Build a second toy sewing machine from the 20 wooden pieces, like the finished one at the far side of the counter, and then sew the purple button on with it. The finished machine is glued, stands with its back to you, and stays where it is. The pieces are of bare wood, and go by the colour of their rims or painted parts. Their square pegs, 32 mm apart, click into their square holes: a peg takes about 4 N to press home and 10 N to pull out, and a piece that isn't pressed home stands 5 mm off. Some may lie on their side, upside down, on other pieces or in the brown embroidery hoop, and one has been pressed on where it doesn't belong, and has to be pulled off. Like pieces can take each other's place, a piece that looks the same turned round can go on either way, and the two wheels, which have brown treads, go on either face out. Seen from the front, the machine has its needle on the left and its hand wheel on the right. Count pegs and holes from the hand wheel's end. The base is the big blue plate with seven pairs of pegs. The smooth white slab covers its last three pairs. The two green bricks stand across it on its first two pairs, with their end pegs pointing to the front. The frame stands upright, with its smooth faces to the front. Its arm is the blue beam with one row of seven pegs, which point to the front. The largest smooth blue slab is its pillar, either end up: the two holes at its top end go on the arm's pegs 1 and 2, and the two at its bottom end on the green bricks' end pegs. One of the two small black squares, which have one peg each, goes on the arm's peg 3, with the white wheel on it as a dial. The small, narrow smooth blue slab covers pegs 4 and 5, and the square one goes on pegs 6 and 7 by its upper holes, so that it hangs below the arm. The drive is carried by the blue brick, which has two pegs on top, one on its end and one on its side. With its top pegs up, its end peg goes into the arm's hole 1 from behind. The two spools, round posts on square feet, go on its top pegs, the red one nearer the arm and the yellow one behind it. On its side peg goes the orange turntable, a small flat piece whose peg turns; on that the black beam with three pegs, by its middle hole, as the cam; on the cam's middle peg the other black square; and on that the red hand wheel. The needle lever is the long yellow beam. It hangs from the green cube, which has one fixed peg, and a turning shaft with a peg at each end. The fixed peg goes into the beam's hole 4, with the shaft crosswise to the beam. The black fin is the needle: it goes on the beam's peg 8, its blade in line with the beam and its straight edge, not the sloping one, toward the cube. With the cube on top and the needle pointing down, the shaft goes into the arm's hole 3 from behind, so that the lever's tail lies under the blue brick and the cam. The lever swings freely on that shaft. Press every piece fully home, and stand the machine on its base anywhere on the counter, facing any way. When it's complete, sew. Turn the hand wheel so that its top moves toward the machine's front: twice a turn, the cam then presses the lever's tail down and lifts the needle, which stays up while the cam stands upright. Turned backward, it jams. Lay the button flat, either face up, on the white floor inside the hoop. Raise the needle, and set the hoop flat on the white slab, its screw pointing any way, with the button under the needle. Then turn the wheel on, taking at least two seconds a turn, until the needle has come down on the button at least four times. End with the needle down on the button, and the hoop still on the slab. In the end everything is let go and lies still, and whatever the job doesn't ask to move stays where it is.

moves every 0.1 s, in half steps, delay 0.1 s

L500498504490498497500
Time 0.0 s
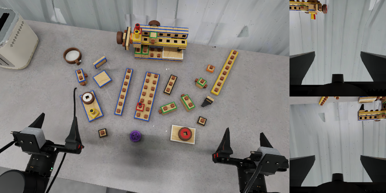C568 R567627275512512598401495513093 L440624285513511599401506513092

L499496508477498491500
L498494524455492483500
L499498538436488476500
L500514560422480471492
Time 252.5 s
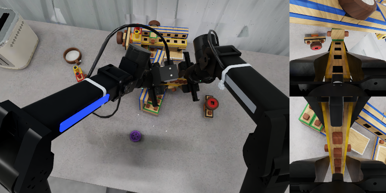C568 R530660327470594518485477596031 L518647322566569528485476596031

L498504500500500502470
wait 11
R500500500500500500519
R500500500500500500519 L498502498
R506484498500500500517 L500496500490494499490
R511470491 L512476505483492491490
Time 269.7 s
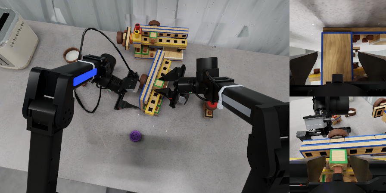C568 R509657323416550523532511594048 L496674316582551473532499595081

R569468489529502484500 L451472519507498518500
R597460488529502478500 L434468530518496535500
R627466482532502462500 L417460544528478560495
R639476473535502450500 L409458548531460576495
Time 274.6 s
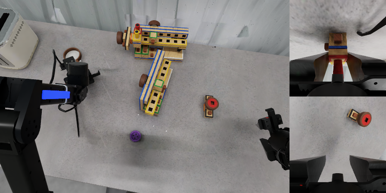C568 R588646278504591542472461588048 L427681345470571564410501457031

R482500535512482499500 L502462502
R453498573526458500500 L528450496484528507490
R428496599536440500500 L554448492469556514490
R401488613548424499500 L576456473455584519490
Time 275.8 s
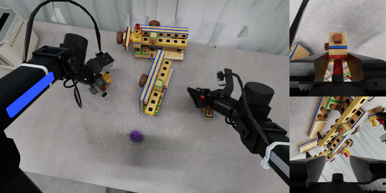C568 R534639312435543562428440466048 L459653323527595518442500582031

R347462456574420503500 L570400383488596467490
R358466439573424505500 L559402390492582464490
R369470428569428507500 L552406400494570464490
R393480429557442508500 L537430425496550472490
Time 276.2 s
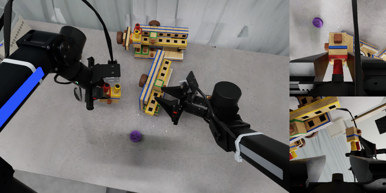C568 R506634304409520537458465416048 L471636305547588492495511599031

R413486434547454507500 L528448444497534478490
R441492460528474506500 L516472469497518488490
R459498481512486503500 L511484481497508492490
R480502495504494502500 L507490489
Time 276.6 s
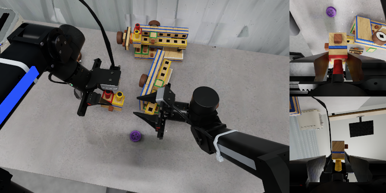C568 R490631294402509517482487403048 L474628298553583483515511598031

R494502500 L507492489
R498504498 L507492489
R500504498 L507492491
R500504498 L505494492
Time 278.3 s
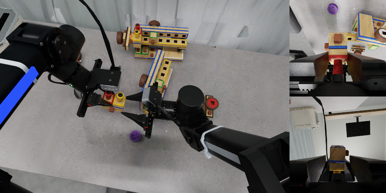C568 R481631294401508514485490402048 L475627296555582481516512598031

R490506507498504498460
R496504504498504498460
R498504502498502500464
R498504502498502500469
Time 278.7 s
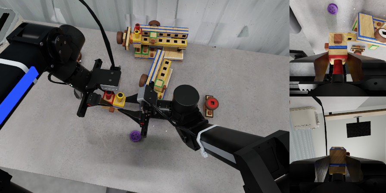C568 R479632295401509515484489402031 L475627296555582481516512598031

R498502502498502500469
R500502502498502498469
hold
hold
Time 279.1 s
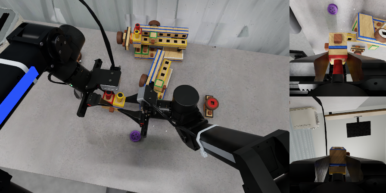C568 R479632295401509515484489402031 L475627296555582481516512598031

hold
hold
L500500500500500500519
L498502500500500500519
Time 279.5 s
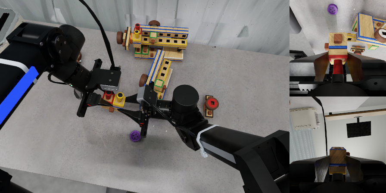C568 R479632295402509515484489402031 L475627296555582481516512598032

R511488507502502498490 L488488503500500500518
R523468509 L476476508
R566464522510504495490 L469442512504496500500
R600470531511508489490 L469418512506494498500
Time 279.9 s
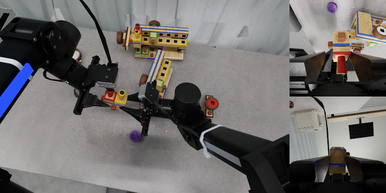C568 R482630297402511517481488403031 L473623298556581483516510598050

R632490533511514485490 L485392513515490487510
R642506523509512485490 L501382514522488476510
R640524503509510487490 L483452549518492475514
R636538493509508489490 L457526581511496477509
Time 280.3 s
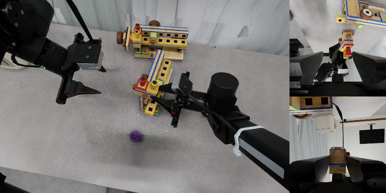C568 R507630304407520530468494405031 L472603302566575495511497599061

R605570485507504489490 L444600594501502486513
R575596481505498490490 L453618583501506488508
R523600480503492492490 L476624564501512488512
R491584483506488496490 L488632555499512486508
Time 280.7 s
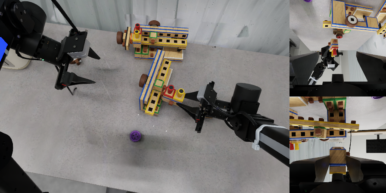C568 R527645303411528535462497407031 L464618317575566495510496599077

R472540496508490499490 L509636540499512486507
R468510506508494501490 L524640528497514486500
R479490509508496501490 L549632515497516488500
R492492505 L568626503495518488500
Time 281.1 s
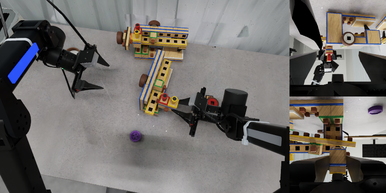C568 R522654302410530532467500406031 L468647323581556485519499598085

R498492500 L581608489495518488500
R500492498 L583596480495516490500
R500492498 L573576479496514494500
R500492498 L563562480496510496500
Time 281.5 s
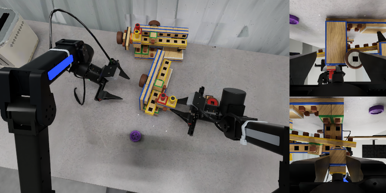C568 R522654303410530532467500406031 L483662321583550476529499596085

R498492498 L541542483496506498500
R498492498 L525532488
R498494498 L508520495
R498496500 L500516498
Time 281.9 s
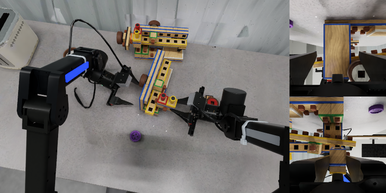C568 R522653302410529531467500406031 L491668318584547472533499594085

L496512498
L496512496
L496512496
L496512496
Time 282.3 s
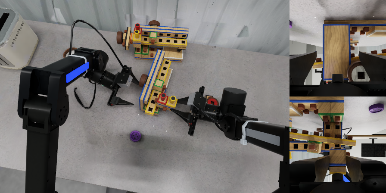C568 R522653302409528531467500405031 L491668318584547472532499595085

L496512498
L496510498
L496506498
L496504500
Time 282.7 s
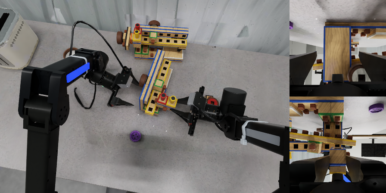C568 R522653302409528531467500405031 L491669318583548471532500595085

hold
hold
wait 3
L512506495500500502500
L524512492
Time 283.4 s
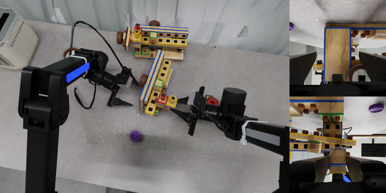C568 R522653302409528531467500405031 L491670318583548471532501595085

L535516490502500504500
L540512491
L530508496
L520504499
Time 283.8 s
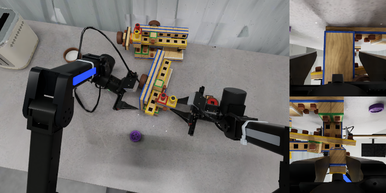C568 R522653302409528531467500405031 L496674315582550471532502595085

L510498501502500500460
L506494502502500498460
L504494502502500498460
L504494500502500498460
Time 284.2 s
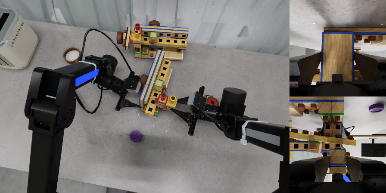C568 R522653302409528531467500405031 L498675315582550472532502595063

L504494500502500498460
L504494500502500498460
L498506498502502504490
L494516496501502508490
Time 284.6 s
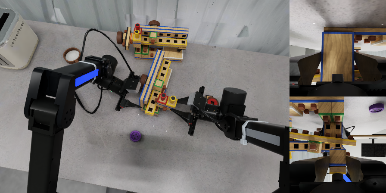C568 R522653302409528531467500405031 L498675315582550472532502595063

L494516496501502508490
L494514498501502508490
L494514498501502508490
L494514496501502508490
L494514496500500506490
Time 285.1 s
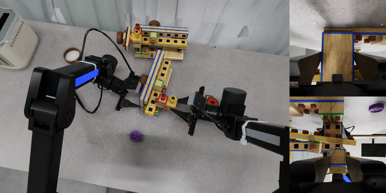C568 R522653302409528531467500405031 L498675315581551472532502595063

L494514496500500506490
L496514498500500506490
L496512498
L496512498
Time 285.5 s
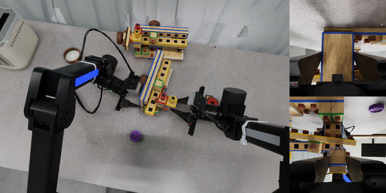C568 R522653302409528531467500405031 L497675315581551472532501595063

R496500500500498504490 L496512498
R490500503500496506490 L496512498
R486506503 L496512498
R486512503 L496512498
R488514501 L496512498
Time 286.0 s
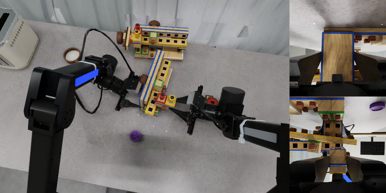C568 R520653303408526530469500405031 L497675315581551472532501595063

R490514501 L496512498
R492516503 L496512498
R494520502 L496512498
R494518502 L496512498
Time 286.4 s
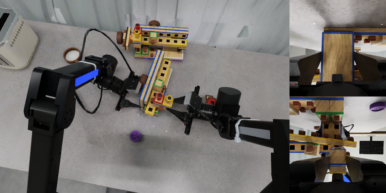C568 R518655303408525529470500405031 L497675315581551472532501595063

R494514504 L496512498
R496512504 L496512498
R498512502 L496512498
R498508502 L496512498
